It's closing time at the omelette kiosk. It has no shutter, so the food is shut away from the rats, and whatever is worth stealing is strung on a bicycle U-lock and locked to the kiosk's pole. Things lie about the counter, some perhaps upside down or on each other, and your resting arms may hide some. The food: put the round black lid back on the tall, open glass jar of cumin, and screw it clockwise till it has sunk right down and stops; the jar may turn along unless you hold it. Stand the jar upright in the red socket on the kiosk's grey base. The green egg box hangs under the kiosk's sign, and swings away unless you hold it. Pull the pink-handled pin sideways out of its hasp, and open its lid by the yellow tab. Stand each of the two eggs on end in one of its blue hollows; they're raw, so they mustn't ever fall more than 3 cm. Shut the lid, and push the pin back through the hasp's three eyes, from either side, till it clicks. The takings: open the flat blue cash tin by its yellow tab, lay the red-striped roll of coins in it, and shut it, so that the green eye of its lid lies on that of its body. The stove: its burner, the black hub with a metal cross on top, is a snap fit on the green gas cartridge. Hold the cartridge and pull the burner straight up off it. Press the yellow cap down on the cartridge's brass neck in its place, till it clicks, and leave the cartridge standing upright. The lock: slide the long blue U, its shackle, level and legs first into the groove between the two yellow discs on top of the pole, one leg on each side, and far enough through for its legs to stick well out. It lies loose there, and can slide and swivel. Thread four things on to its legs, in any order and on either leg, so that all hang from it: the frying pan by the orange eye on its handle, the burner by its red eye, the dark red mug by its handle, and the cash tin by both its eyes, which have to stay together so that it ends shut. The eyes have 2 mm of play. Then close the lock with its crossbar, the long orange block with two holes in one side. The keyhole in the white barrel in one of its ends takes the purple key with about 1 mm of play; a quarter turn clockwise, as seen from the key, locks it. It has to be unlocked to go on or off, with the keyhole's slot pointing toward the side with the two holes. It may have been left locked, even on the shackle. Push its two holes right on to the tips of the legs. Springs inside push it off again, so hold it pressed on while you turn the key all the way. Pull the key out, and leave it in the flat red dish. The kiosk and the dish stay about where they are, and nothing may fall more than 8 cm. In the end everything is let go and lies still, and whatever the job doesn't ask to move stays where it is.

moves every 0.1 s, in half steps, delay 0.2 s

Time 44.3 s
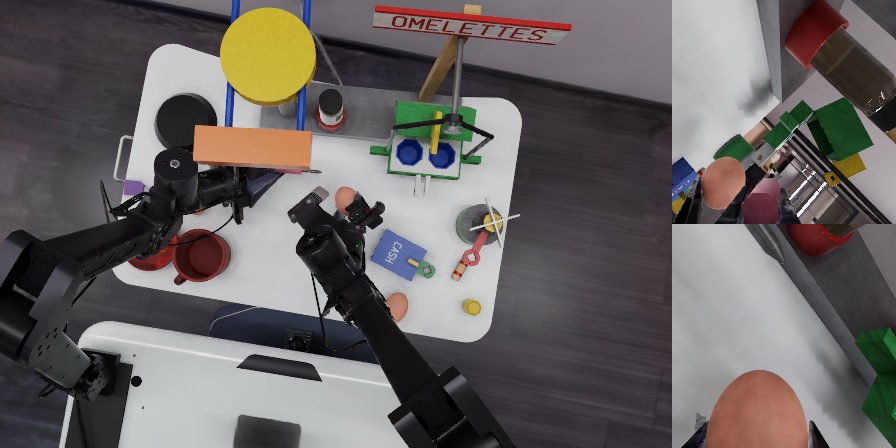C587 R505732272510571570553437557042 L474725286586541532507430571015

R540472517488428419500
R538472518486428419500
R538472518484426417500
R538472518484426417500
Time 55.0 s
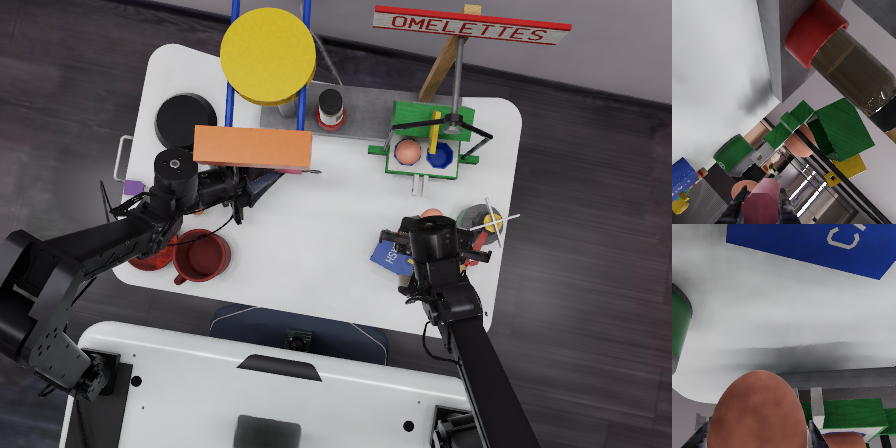C587 R538724269514579560403499524042 L474725286586541532507430571015

R515464593539508491500
R511472577522504495500
R512478567512504497500
R510482549508502497500
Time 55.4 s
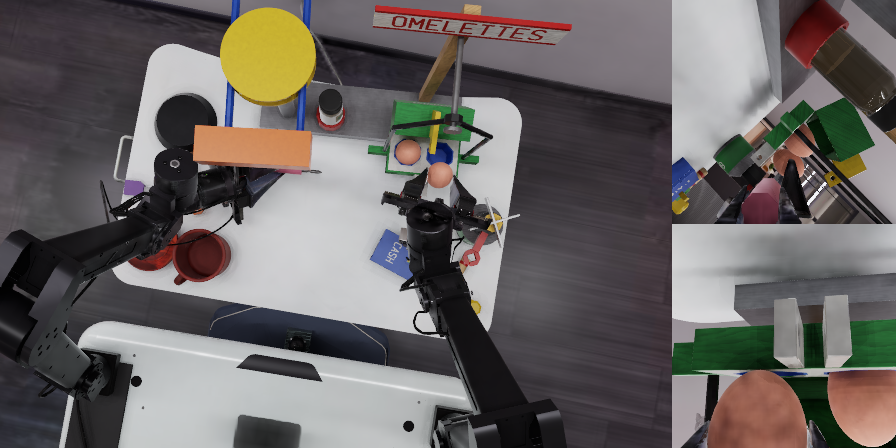C587 R540721285521560577404499527042 L474725286586541532507430571015

R506488534506500497500
R502490518
R501488512
R503488510
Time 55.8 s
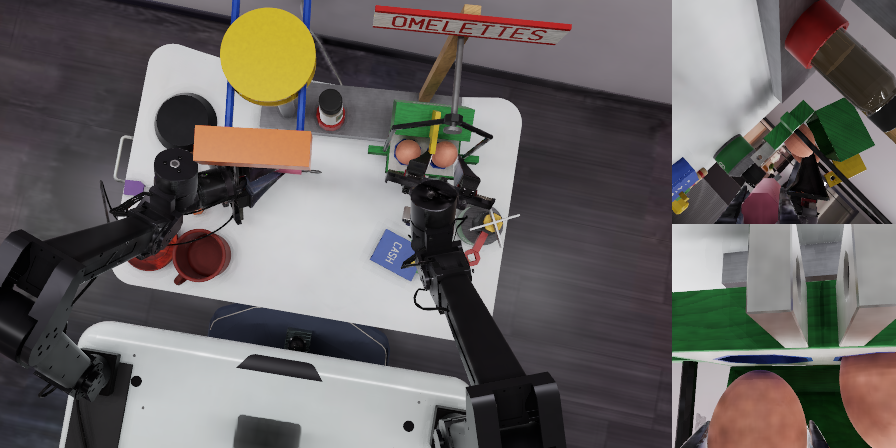C587 R542720291522559577404499528042 L474725286586541532507430571015

R503488510
R501488510
R501488510
R503490508
R503492506
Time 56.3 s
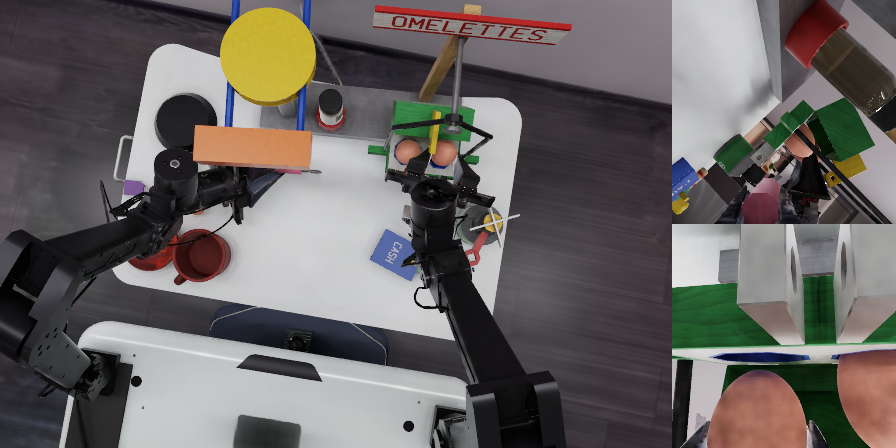C587 R541720292522559578404499527042 L474725286586541532507430571015

R502496504
hold
hold
hold
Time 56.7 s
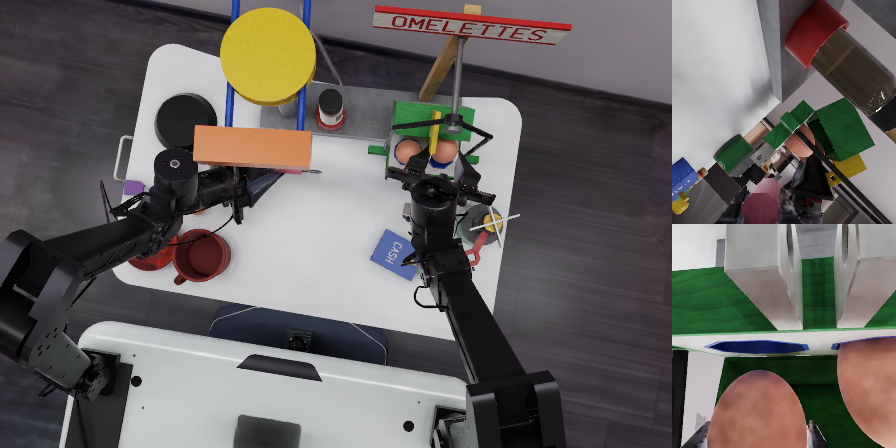C587 R542719293522558579404499528042 L474725286586541532507430571015

hold
R500502500
R500508500
R500518498
R500526498
R500528496
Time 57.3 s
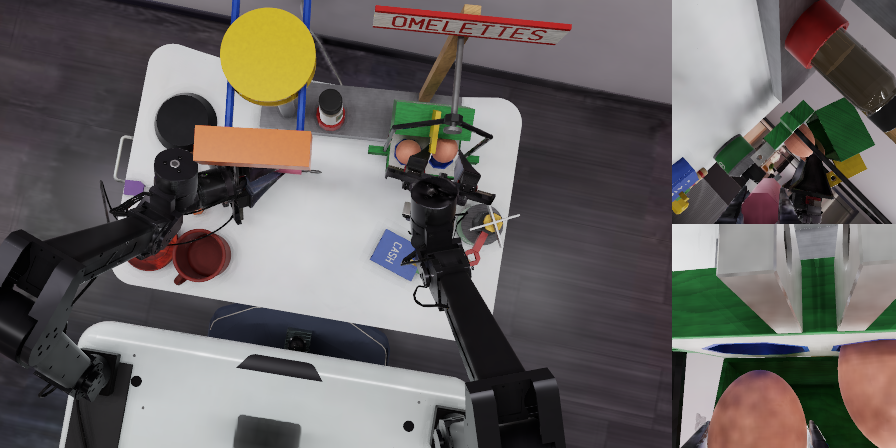C587 R542720293522557579404499528042 L474725286586541532507430571015

R500526498
R500520498
R500516498
R500508498
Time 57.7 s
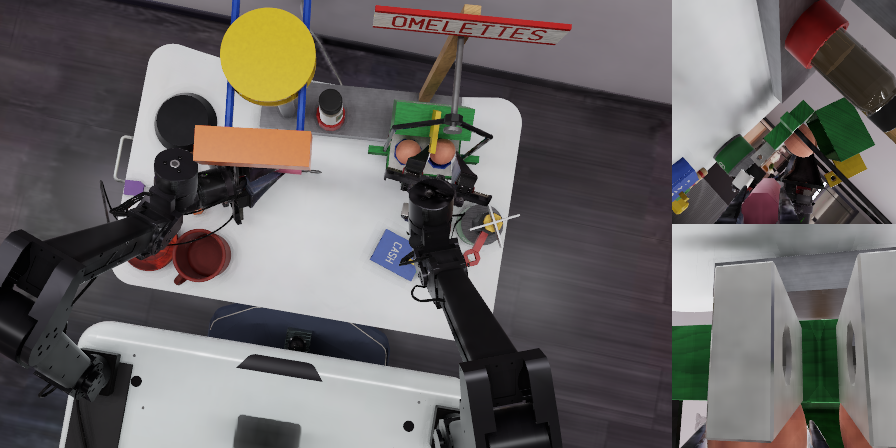C587 R542725293522557579404499528042 L474725286586541532507430571015

R500506496
R500506498498500500514
R500506498498500500508
R500506496
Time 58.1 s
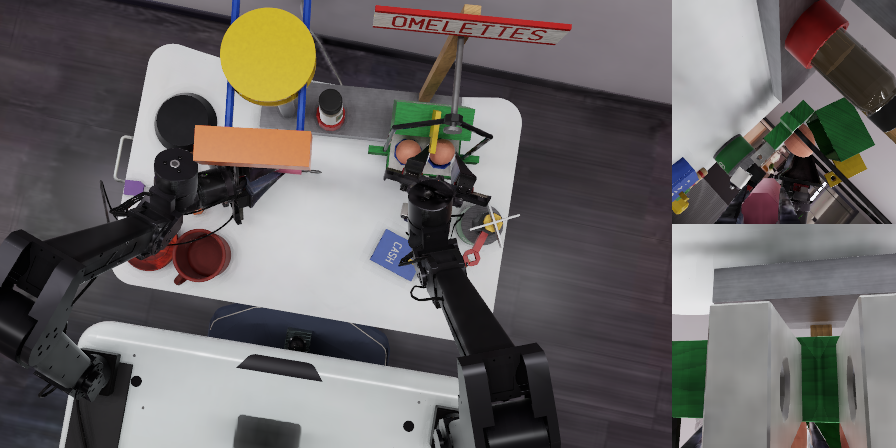C587 R542725293523557579404499528046 L474725286586541532507430571015

R500504496
R500504498
R500504498
R500504498
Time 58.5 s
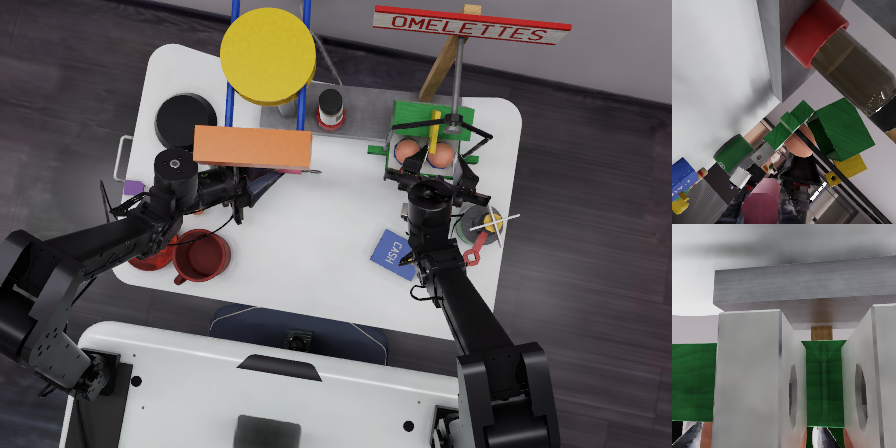C587 R542725293523557579404499528050 L474725286586541532507430571015

R499498492
R497492488
R493476479
R489462471
R490458463
R489458459
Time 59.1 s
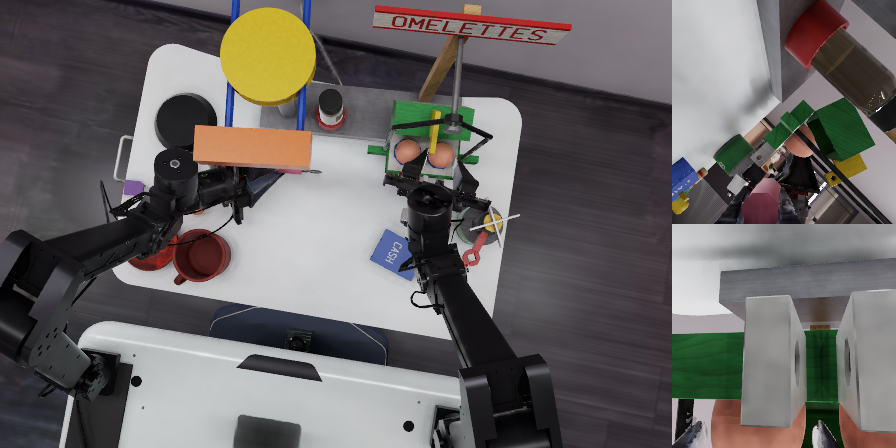C587 R541722289522557579404500528050 L474725286586541532507430571015

R492470469
R495480478
R498492486
R499496494
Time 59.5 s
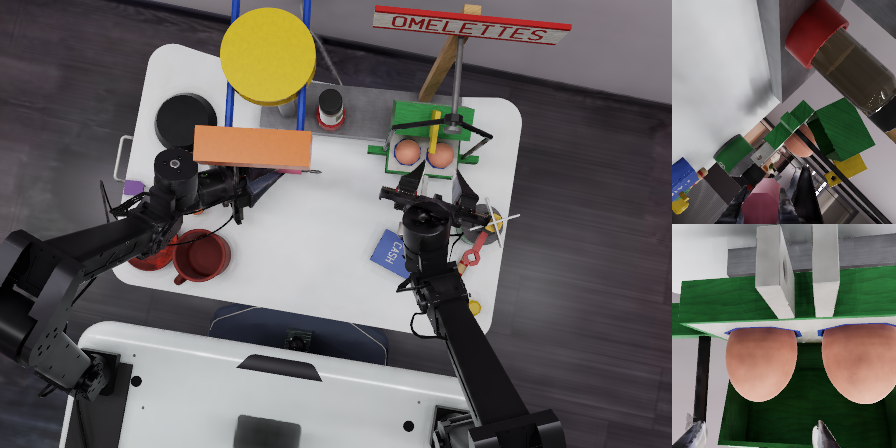C587 R539715283522557579404500527050 L474725286586541532507430571015

hold
hold
hold
hold
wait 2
